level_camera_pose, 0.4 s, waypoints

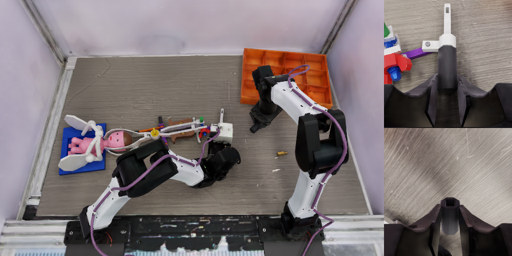R 231 897 525, 18 96 20, 69 2 -72, 23. L 86 939 485, 12 27 96, 99 1 -13, 24. Camera 962, -1 87 49, 100 2 0
R558724381518596520569502428023 L521735371512527596599501487024

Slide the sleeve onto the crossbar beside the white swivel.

R544719404511597523590500456000 L521735371512527596599501487020
